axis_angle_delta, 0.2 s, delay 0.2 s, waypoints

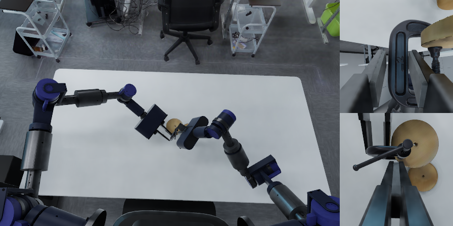R 423 -32 182, 31 36 -88, 85 -52 8, 0. L 427 23 113, -43 -75 -49, 83 -55 11, 23. Camera 17 15 1236, 44 1 -90, 5 -100 1

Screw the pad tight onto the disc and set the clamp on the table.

right position: -0.1 0.5 -0.1; rotation: -0.87 0.36 0.33 0.6
left position: 0.0 -0.1 0.0; rotation: 0.72 -0.65 0.26 0.6; gripper: 0.0
